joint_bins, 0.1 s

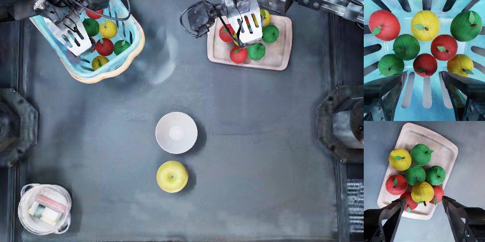R joints -35 18 3 -1 81 -49, 222 -160 85, -11 -19 -98, -96 -23 15, 62. L joints 44 1 34 1 53 6, 214 241 56, 3 -2 -100, -81 -59 -1, 56. Camera -34 -9 719, 7 0 -100, -1 -100 0

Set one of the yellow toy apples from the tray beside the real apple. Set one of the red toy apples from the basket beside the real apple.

128 129 131 128 124 128 255 128 131 130 128 123 128 229
